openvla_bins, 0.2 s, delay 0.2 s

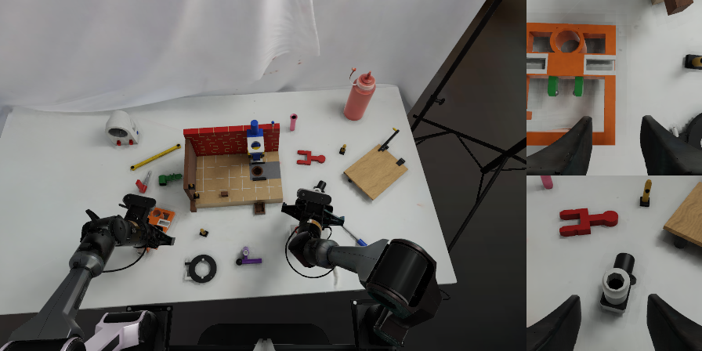R 146 71 911, 23 -44 87, 97 22 -15, 48. L -290 157 854, 11 20 97, 97 19 -15, 34. Camera 940, -1 -42 -91

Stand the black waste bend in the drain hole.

128 128 128 128 128 128 122 127 130 132 129 128 129 89
